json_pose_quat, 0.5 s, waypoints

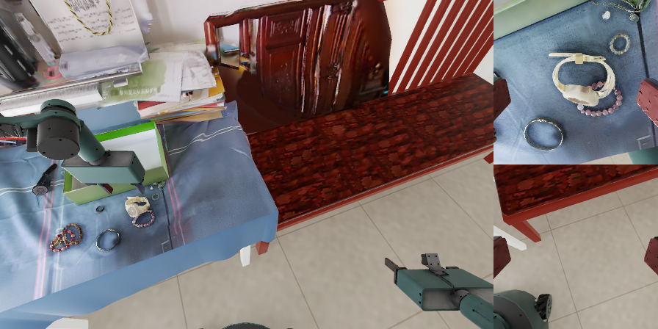R 352 -408 30, 63 2 -77, 2 -100 -2, 86. L 533 331 87, 2 0 -100, 0 -100 0, 81. Base. Camera 210 0 653, 58 -1 -81, 0 -100 0
{"right": {"position": [0.352, -0.408, 0.030], "rotation": [0.012, -0.942, -0.004, -0.336], "gripper": 0.086}, "left": {"position": [0.533, 0.331, 0.087], "rotation": [0.002, 1.000, -0.002, 0.008], "gripper": 0.081}, "base": [0.000, 0.000, 0.000]}

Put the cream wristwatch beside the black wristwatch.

{"right": {"rotation": [0.012, -0.942, -0.005, -0.336]}, "left": {"position": [0.520, 0.319, 0.081], "rotation": [0.001, 1.000, -0.014, 0.001], "gripper": 0.080}, "base": [0.000, 0.000, -0.001]}
